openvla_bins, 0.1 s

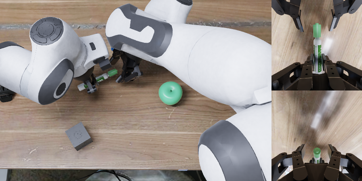R -55 -60 1019, -47 47 75, 38 87 -31, 51. L -126 -31 1010, 16 27 95, 38 87 -32, 16. Camera 1008, 0 -34 -94

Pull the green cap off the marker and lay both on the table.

128 128 128 128 128 128 153 128 128 128 128 128 128 0
